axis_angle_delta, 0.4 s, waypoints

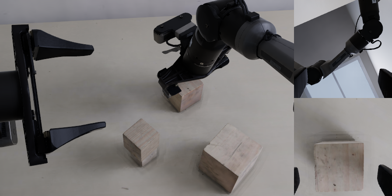R 468 -94 73, 21 14 -97, 54 -84 0, 96. L 265 74 320, 27 -93 -24, 88 14 45, 90. Camera -18 12 686, 59 -3 -81, -5 -100 0

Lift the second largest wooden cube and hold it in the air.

right position: 0.7 0.5 -3.4; rotation: 0.37 -0.93 0.00 0.2; gripper: 9.6
left position: 0.0 0.0 0.0; gripper: 9.0
